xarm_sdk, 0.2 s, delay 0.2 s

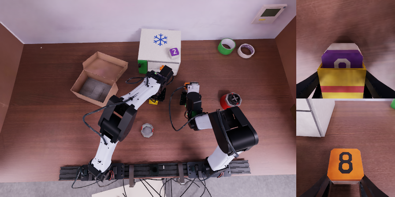R 401 -193 37, 87 -7 -49, -6 -100 2, 40. L 367 -5 34, 11 2 -99, -18 -98 -4, 46. Camera 29 34 894, 36 -1 -93, -2 -100 0
right.set_servo_cartesian([401.3, -192.7, 37.0, 177.9, -60.5, -1.9])
right.set_gripper_position(360)
left.set_servo_cartesian([367.4, -5.1, 34.3, -177.8, -5.8, -10.7])
left.set_gripper_position(421)

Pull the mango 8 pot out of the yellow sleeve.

right.set_servo_cartesian([412.3, -198.4, 22.3, 179.6, -62.6, -5.6])
right.set_gripper_position(179)
left.set_servo_cartesian([360.5, -3.2, 43.0, -179.5, -5.6, -22.1])
left.set_gripper_position(272)
